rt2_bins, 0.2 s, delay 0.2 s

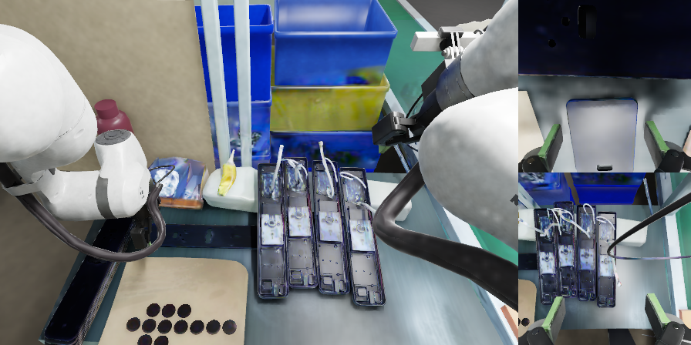R 351 -239 413, 50 -1 -86, 0 -100 1, 86. L 464 294 5, 0 -1 -100, 100 -4 0, 86. Camera -51 4 757, 71 0 -71, 0 -100 0

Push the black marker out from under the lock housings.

0 128 128 128 128 128 128 0 128 128 128 128 128 128 1
